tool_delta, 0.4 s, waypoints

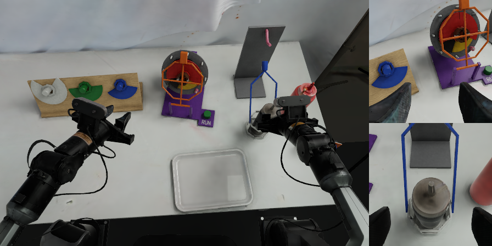R 273 677 332, -4 72 69, 100 0 6, 78. L -180 593 299, 35 51 79, 92 0 -40, 45. Camera 871, -1 91 42, 100 1 0

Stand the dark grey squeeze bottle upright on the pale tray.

R484498502500500500501 L500500500500500500501
